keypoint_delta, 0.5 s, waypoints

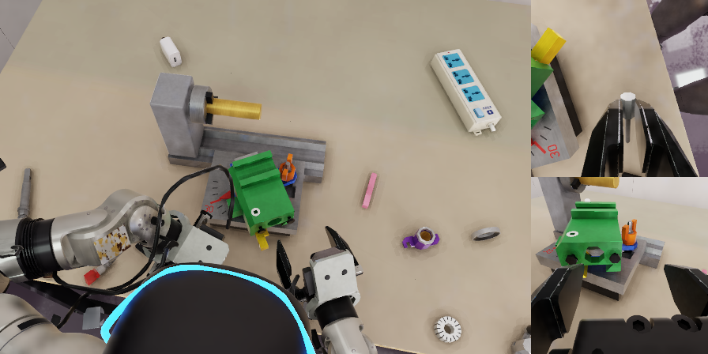R 57 595 207, -29 21 93, 96 1 29, 70. L -83 631 184, 45 89 -9, -46 14 -87, 11. Camera 710, 0 89 46, 100 0 0

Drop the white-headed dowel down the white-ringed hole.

R501500499495501499504500502 L488492520618396548590396532
